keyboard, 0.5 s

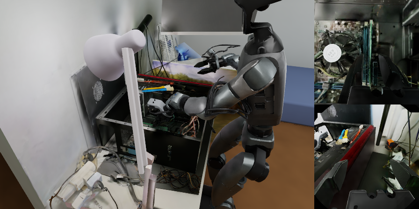R 214 467 1008, -95 30 -6, -4 6 100, 82. L -8 620 750, -52 84 18, 32 0 95, 27. Camera 679, 0 57 82, 100 0 0

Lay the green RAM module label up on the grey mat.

L> f10 x1
